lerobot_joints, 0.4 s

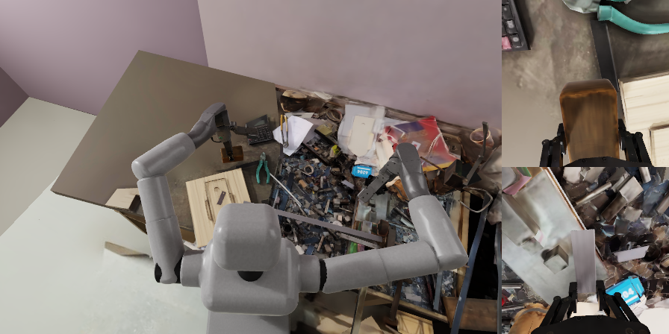R joints -29 111 17 -85 6 -44 70, 376 -482 89, 3 1 -100, 68 73 3, 22. L joints -114 17 127 -64 -58 42 -63, 529 110 82, 4 -13 -99, -98 -20 -1, 56. Camera -120 -5 1155, 48 2 -88, 5 -100 0
{"right_j1.pos": -28.8, "right_j2.pos": 110.8, "right_j3.pos": 16.7, "right_j4.pos": -84.8, "right_j5.pos": 6.2, "right_j6.pos": -44.0, "right_j7.pos": 70.0, "right_grip.pos": 31, "left_j1.pos": -113.6, "left_j2.pos": 17.3, "left_j3.pos": 126.6, "left_j4.pos": -64.3, "left_j5.pos": -58.1, "left_j6.pos": 41.8, "left_j7.pos": -63.2, "left_grip.pos": 78}

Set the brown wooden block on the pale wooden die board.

{"right_j1.pos": -14.0, "right_j2.pos": 107.6, "right_j3.pos": 6.5, "right_j4.pos": -91.0, "right_j5.pos": 8.4, "right_j6.pos": -38.8, "right_j7.pos": 69.6, "right_grip.pos": 0, "left_j1.pos": -115.7, "left_j2.pos": 18.4, "left_j3.pos": 128.1, "left_j4.pos": -68.9, "left_j5.pos": -51.8, "left_j6.pos": 27.0, "left_j7.pos": -68.3, "left_grip.pos": 22}
